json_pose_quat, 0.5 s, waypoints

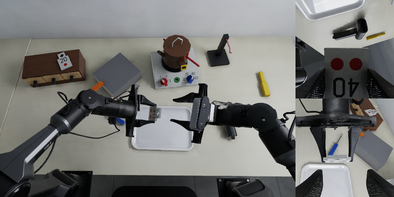R 214 -61 297, 26 81 -53, 95 -12 29, 55. L 230 19 227, 11 -80 -60, 96 -7 27, 52. Camera 0 -1 855, 41 5 -91, 5 -100 -3
{"right": {"position": [0.214, -0.061, 0.297], "rotation": [0.215, -0.607, -0.628, -0.436], "gripper": 0.055}, "left": {"position": [0.230, 0.019, 0.227], "rotation": [0.384, 0.693, 0.563, -0.234], "gripper": 0.052}}

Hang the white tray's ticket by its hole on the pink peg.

{"right": {"position": [0.207, -0.056, 0.301], "rotation": [0.227, -0.593, -0.641, -0.431], "gripper": 0.056}, "left": {"position": [0.227, 0.018, 0.236], "rotation": [0.397, 0.689, 0.556, -0.240], "gripper": 0.049}}
